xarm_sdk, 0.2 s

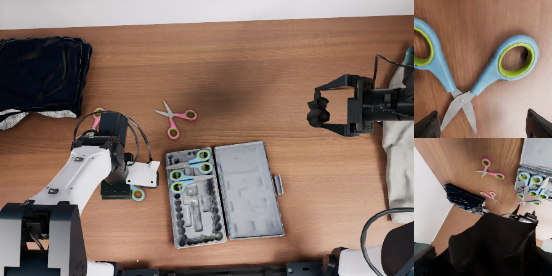R 325 -211 268, 30 72 -62, -92 4 -40, 68. L 243 242 38, -1 7 -100, -100 1 1, 63. Camera 29 33 896, 36 -1 -93, -4 -100 0
right.set_servo_cartesian([324.8, -211.0, 268.2, -147.5, 42.3, -69.2])
right.set_gripper_position(633)
left.set_servo_cartesian([243.2, 241.8, 38.2, 179.5, 3.7, -90.3])
left.set_gripper_position(587)

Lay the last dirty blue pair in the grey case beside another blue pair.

right.set_servo_cartesian([324.8, -211.0, 268.1, -147.5, 42.3, -69.2])
right.set_gripper_position(258)
left.set_servo_cartesian([260.9, 237.7, 42.6, 182.7, -7.5, -96.6])
left.set_gripper_position(592)
